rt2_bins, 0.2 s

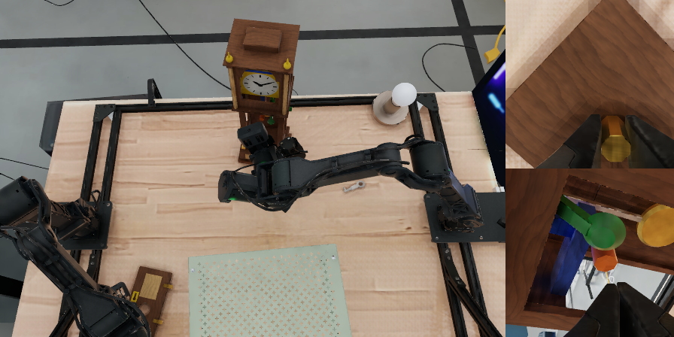R 167 10 215, 97 11 -23, -18 -32 -93, 0. L -243 308 23, -7 11 -99, 85 53 0, 11. Camera -287 1 1009, 41 3 -91, -1 -100 -4

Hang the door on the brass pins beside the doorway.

0 109 127 129 130 135 130 255 128 125 148 123 131 131 255
